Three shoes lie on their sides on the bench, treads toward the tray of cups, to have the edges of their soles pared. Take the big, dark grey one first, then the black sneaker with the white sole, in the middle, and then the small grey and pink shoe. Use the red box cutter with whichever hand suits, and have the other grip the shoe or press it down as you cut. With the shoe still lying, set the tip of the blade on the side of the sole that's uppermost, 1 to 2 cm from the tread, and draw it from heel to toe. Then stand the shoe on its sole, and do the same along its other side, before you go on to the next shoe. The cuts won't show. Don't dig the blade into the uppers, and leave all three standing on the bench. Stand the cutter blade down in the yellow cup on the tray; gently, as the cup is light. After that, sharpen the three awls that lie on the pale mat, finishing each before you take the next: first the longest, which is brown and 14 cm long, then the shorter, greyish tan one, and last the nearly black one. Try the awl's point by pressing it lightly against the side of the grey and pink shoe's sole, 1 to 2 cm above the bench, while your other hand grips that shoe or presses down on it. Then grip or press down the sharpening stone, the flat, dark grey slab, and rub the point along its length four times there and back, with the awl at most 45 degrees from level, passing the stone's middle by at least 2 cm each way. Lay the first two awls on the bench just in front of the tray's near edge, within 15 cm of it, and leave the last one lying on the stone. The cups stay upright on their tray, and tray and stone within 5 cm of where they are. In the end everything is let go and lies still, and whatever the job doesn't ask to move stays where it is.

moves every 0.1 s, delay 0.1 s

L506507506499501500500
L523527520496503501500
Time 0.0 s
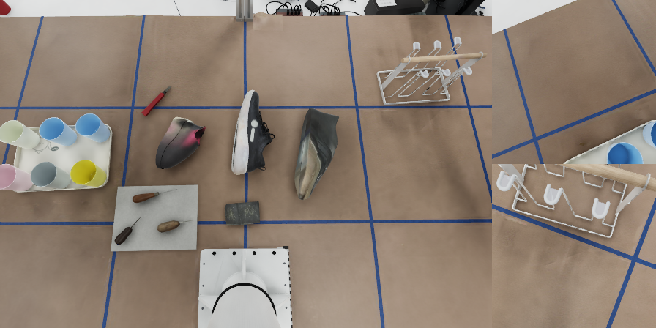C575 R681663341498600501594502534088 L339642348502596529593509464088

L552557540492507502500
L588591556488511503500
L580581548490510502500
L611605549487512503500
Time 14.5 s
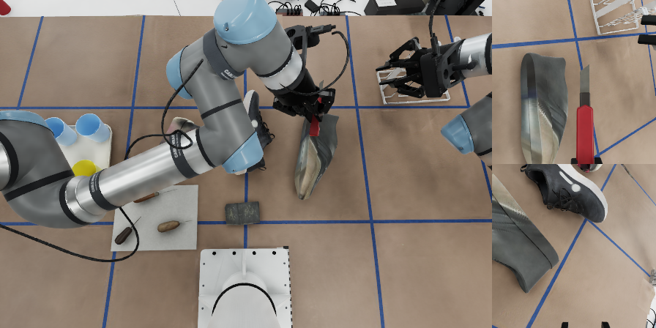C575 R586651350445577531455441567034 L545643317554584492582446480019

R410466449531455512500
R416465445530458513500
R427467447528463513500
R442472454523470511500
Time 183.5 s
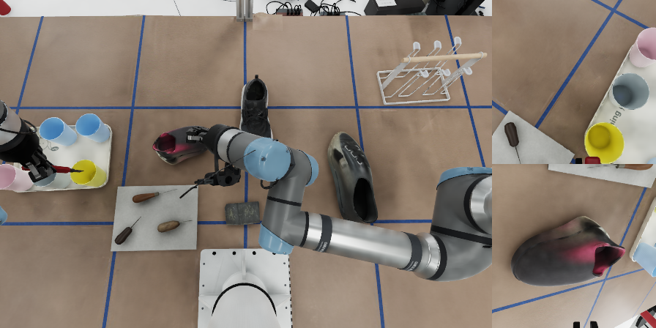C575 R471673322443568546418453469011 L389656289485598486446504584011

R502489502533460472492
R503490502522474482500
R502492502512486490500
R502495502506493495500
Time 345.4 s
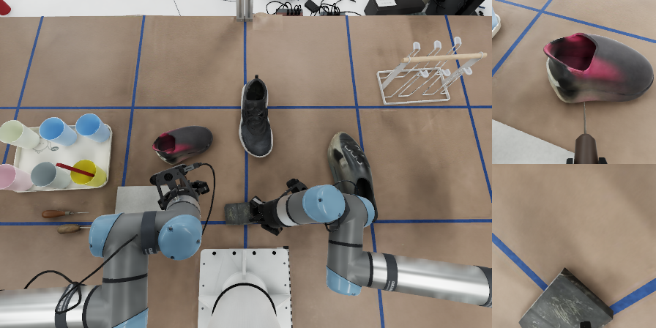C575 R510712265454589497562529427000 L460696289481586548593500537027

R500505501
R500504501
R500504501
R501504501
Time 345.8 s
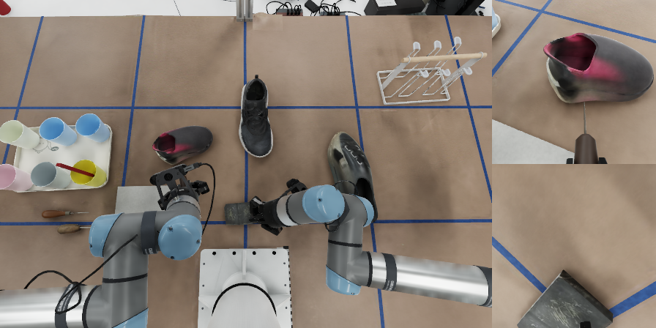C575 R510713266454589497562529427000 L460696289481586548593500537027

R501504501
R501504501
R501504501
R501504501
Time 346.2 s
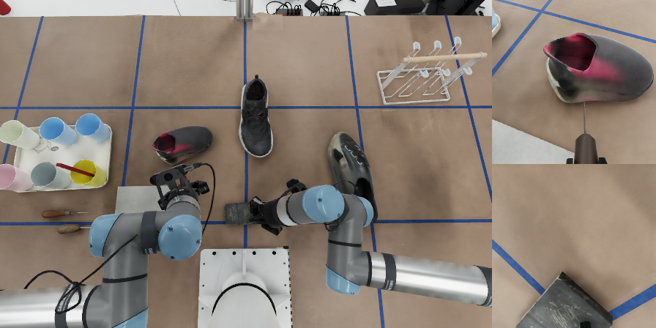C575 R510713266454589497562529427000 L460696289481586548593500537027

R501503501
R501503501
R502503501
R502503500
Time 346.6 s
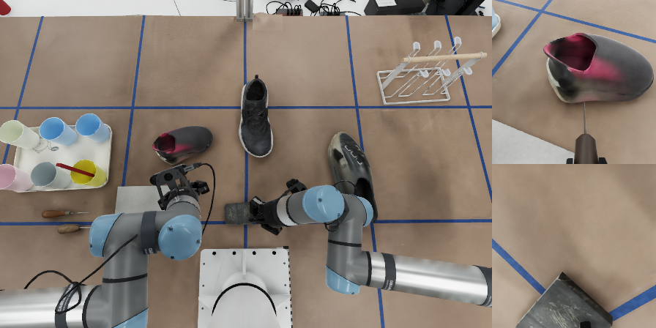C575 R510713266454589497562530427000 L460696289481586548593499537027

R502503500
R502503500
R502503500
R502503500 L502500499499505498490
R502503500 L504500497499510496490
R502503500 L507500495498517494490
R502503500 L509500493497522492490
R502503500 L511500492496526490490
R502503501 L512500491495529489490
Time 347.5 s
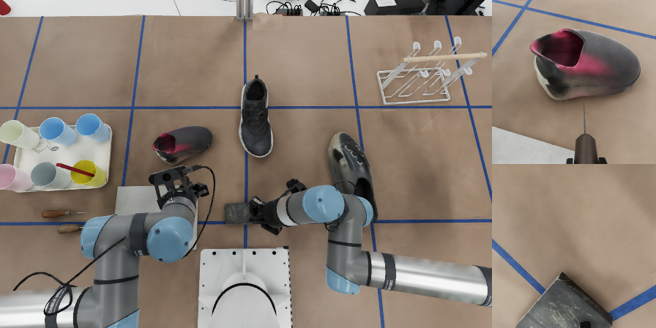C575 R510713266454589497562530427000 L461696288491587548596496526027

R502503501 L513500491494530489490
R502503500 L513500491494531490490
R502503500 L513499491493531490490
R502503500 L512500491493531491490
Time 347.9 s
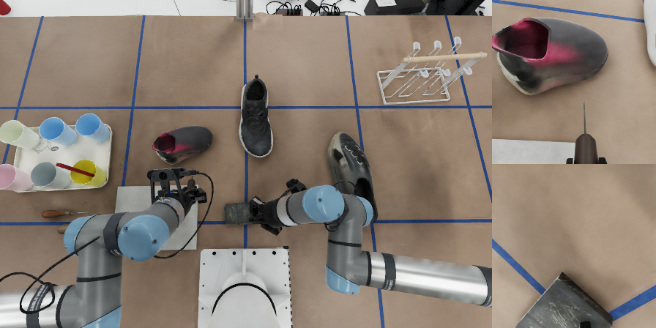C575 R510713266454589497561530427000 L465696285513590543599486499027

R502503500 L512501491492531491490
R502503500 L511501490491531492490
R502503500 L511502490491531492490
R502503500 L511502490490531493490
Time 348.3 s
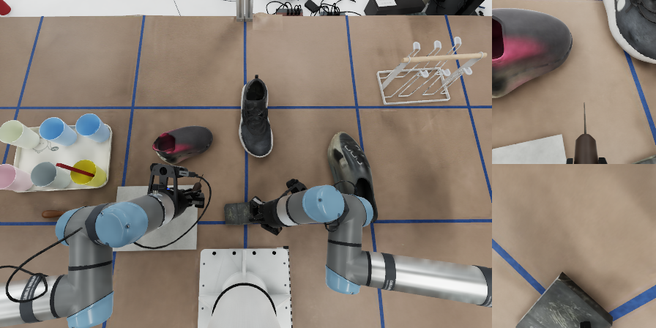C575 R510713266454589497561530427000 L468697283527591532595479478027

R502503500 L511502490490531494490
R502503501 L511503490489531495490
R502503501 L512503490489531496490
R502503500 L512503489488531496490
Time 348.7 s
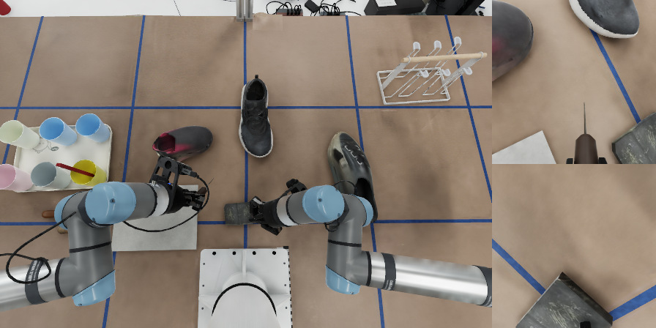C575 R510713266454589497561530427000 L471697280539591514584471454027

R502503500 L512503489488530497490
R502503500 L511503490488529498490
R502503500 L509502492491523499490
R502503500 L508502493491522500490
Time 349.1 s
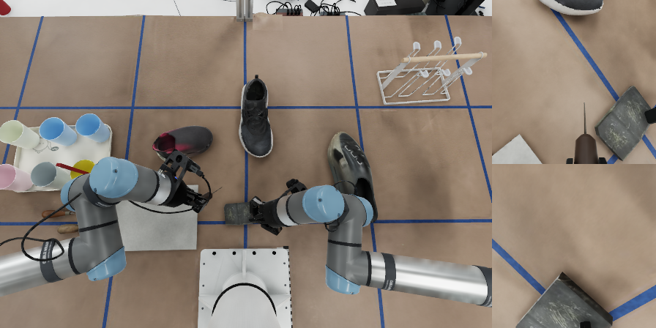C575 R510713266454589497561530427000 L474698278542591497572465440027

R502503500 L507503494492520501490
R502503500 L506503494492519501490
R502503500 L506503494492518501490
R502503501 L506503495493517501490
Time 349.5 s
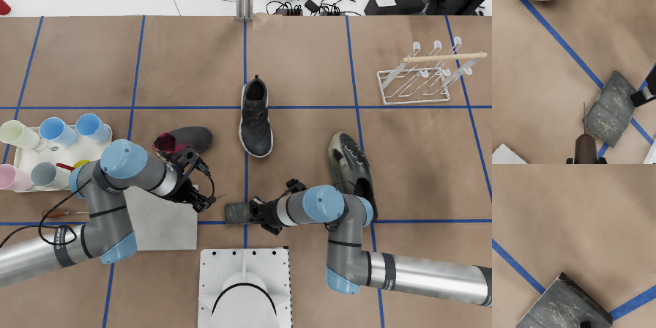C575 R510713266454589497561530427000 L476699276540590483560460431027

R502503501 L505503495494516501490
R502503500 L505502496494515502490
R502503500 L504502497495512502490
R502503500 L503502497496511502490
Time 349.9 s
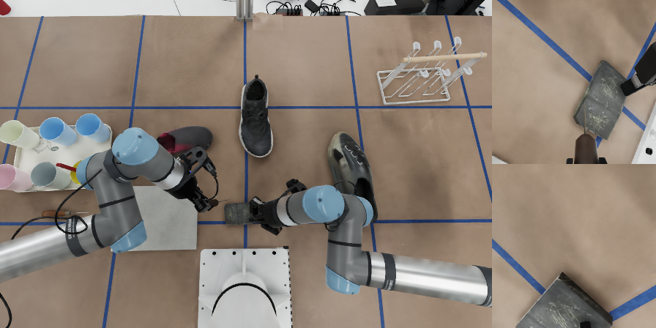C575 R510713266454589497561530427000 L477699275536589473551457426027

R502503500 L503502497496509502490
R502503501 L503502497497509501490
R502503500 L503502498497508501490
R502503500 L502502498497508501490
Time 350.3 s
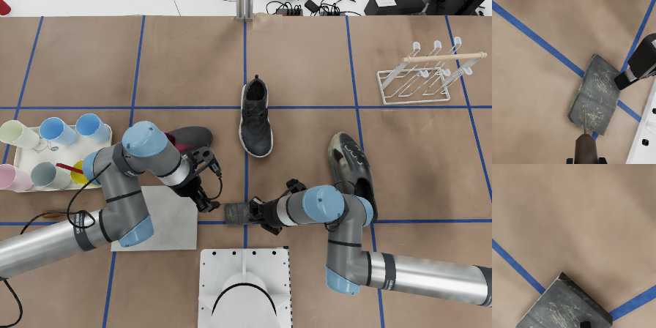C575 R510713266454589497561530427000 L478700274532589467545455423027

R502503500 L502502498497508502490
R502503500 L502501498497508502490
R502503500 L502501498498507502490
R502503500 L502501499498507501490
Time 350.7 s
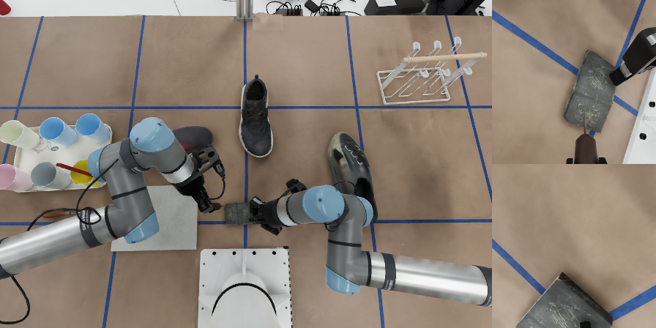C575 R510713266454589497561530427000 L479700273528588462540453421027

R502503500 L502501499498506501490
R502503501 L502502499498507501490
R502503500 L502502498497507502490
R502503500 L502502498497507502490
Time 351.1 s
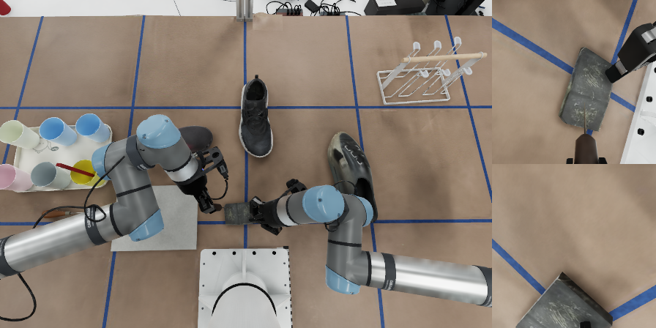C575 R510713266454589497561530427000 L480700273526588459536452420027

R502503500 L502501498498506502490
R502503500 L501501499498504501490
R502503501
R502503500
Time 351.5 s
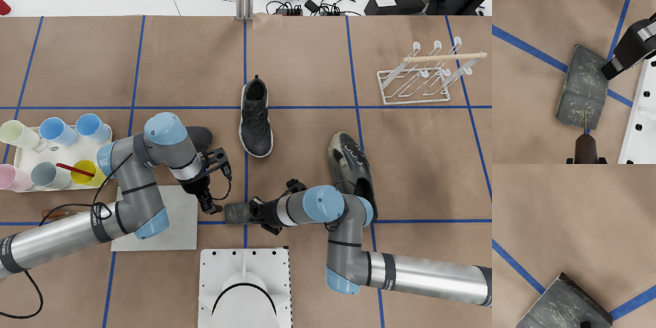C575 R510713266454589497561530427000 L480701272523587457533451419027

R502503500
R502503500
R502503500
R502503500
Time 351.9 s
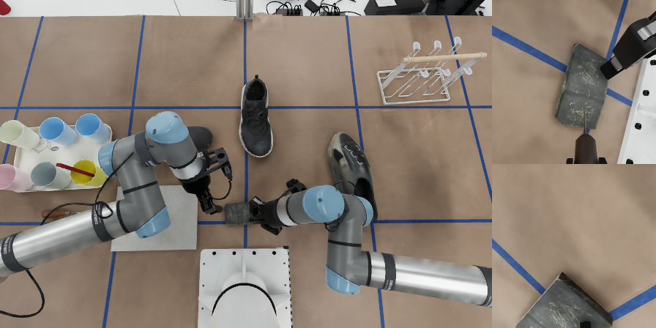C575 R510713266454589497561530427000 L480701272522587456532451419027

R502503500
R502503500
R502503500 L498505500
R502503500 L496511499
R502503500 L494514498
R502503500 L492513498499502504490
R502503500 L491510497497505509490
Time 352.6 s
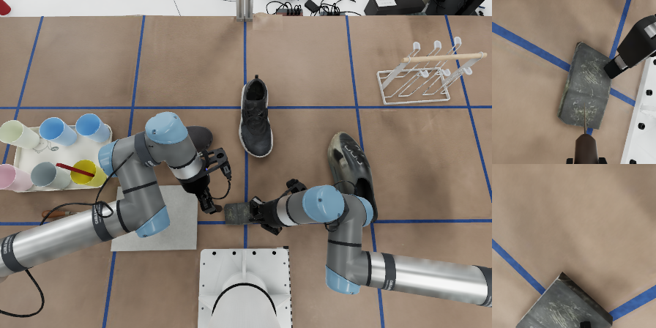C575 R510713266454589497561530427000 L479702272522587456532451419027

R502503500 L499506498497505508490
R502503500 L508503499497505507490
R502503500 L515502500498503505490
R502503500 L520501500499502503490
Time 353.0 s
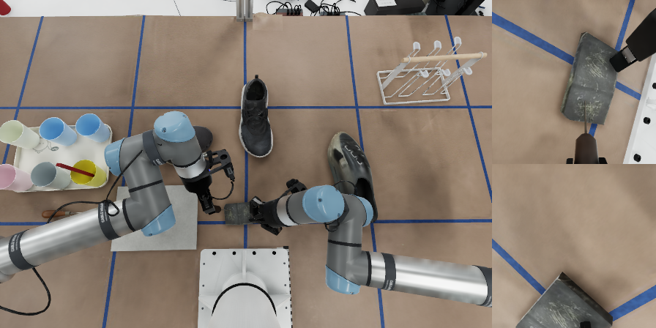C575 R510713266454589497561530427000 L479704272516587454532451419027

R502503501 L522501500
R502503500 L519501500
R502503500 L519501500
R502503500 L520501500499501501490
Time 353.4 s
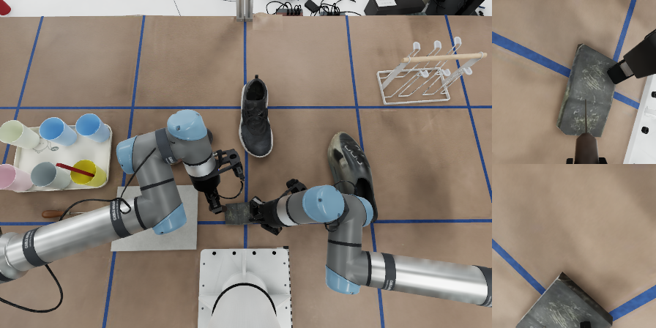C575 R510713266454589497561530427000 L484704273513587453532451419027

R502503500 L522501501
R502503500 L523501501
R502503500 L524501501
R502503500 L521500500
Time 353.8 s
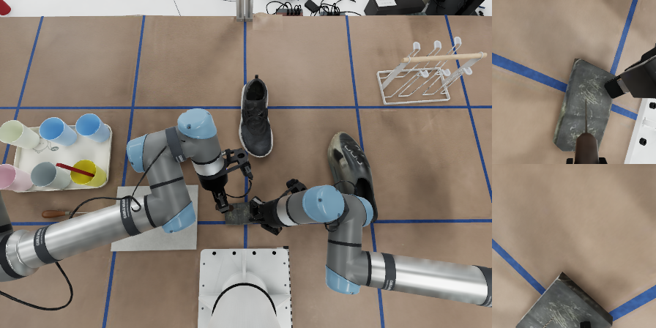C575 R510713266454589497561530427000 L489704273513587452532451419027

R502503500 L516500500
R502503500 L511500499
R502503500 L500501498500501501490
R502503500 L491501498
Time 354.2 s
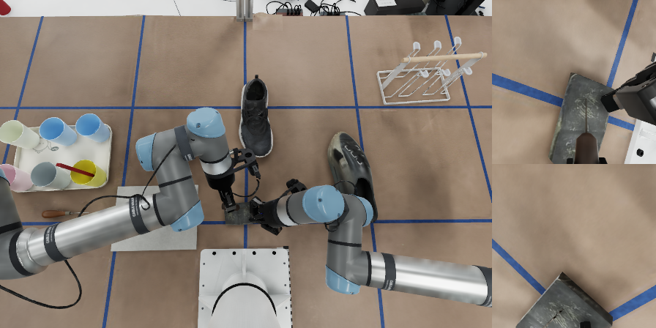C575 R510713266454589497561530427000 L493704274512587452532451419027

R502503500 L484501497499502501490
R502503500 L479501497
R502503501 L476501497
R502503500 L479500498499501501490
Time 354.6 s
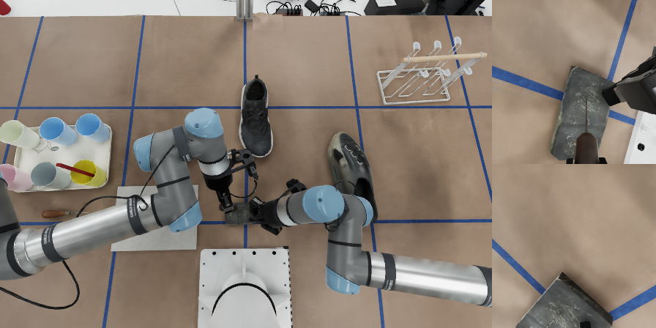C575 R510713266454589497561530427000 L490705273511587452531451419027

R502503500 L479500498
R502503500 L479500498499501502490
R502503500 L477500498
R502503500 L476501498
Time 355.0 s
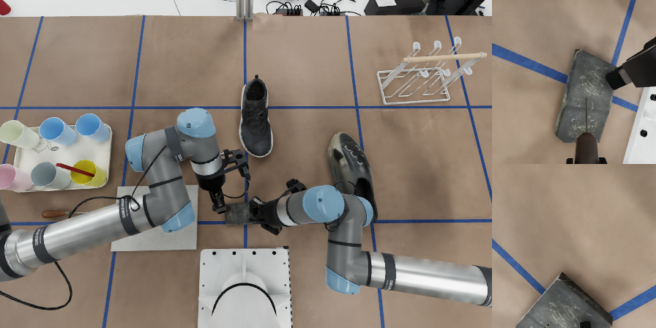C575 R510713266454589497561530427000 L485705273510587451531450419027

R502503500 L475501498499502501490
R502503500 L478501498
R502503500 L483500499
R502503500 L488500499499501501490
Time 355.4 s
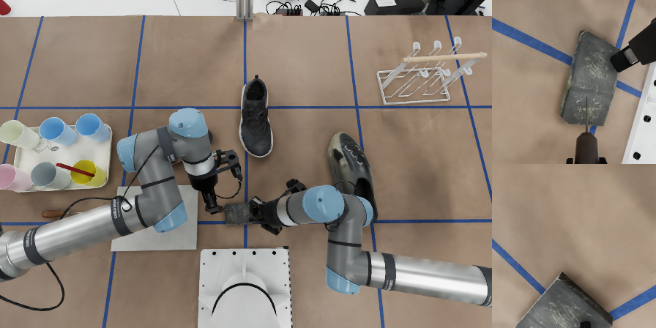C575 R510713266454589497561530427000 L479705272509586450531450419027

R502503500 L499500500
R502503500 L508500500500501501490
R502503500 L515500501
R502503500 L520501502500501501490
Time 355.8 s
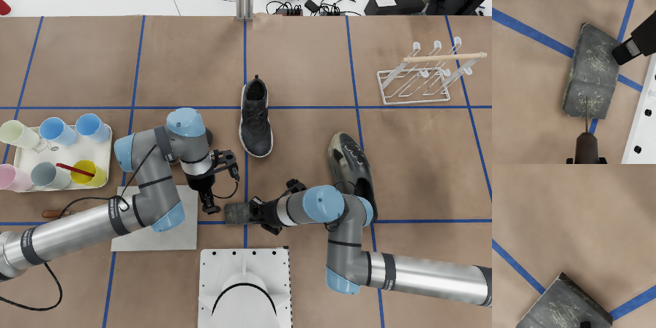C575 R510713266454589497561530427000 L479705272508586450531450419027

R502503500 L523501501
R502503500 L519501500
R502503500 L520501500
R502503500 L520501500499501501490
